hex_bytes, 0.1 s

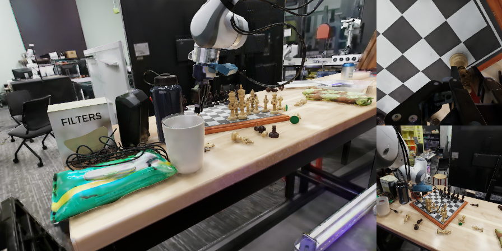R 23 199 757, -18 98 2, -41 -5 -91, 21. Camera 266, -3 32 95, 100 8 0

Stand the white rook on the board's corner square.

7F57FC8038008008009C5
